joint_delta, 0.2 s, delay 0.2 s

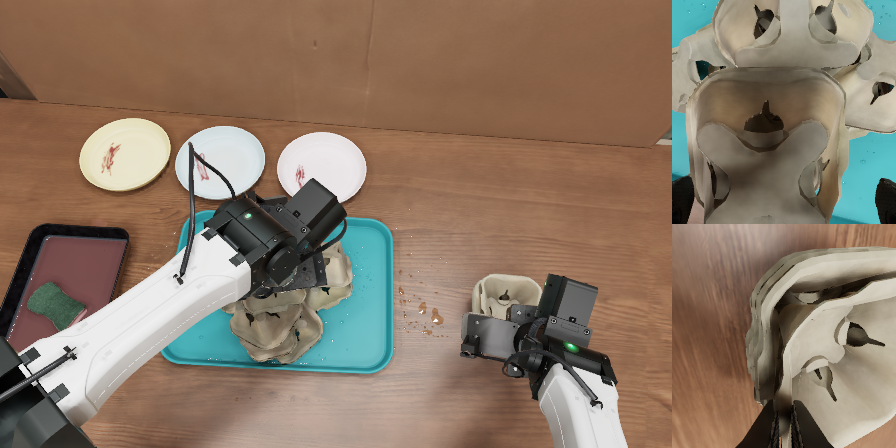R joints -15 76 40 -27 2 -103, 287 -335 88, 43 -16 -89, 90 -1 43, 8. L joints -38 103 91 -68 -15 -52, 322 52 177, 30 9 -95, 26 -96 -1, 86. Camera 51 -42 847, 47 2 -88, 7 -100 2

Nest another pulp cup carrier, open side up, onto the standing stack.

R500500503497487498526 L508503480512493494501
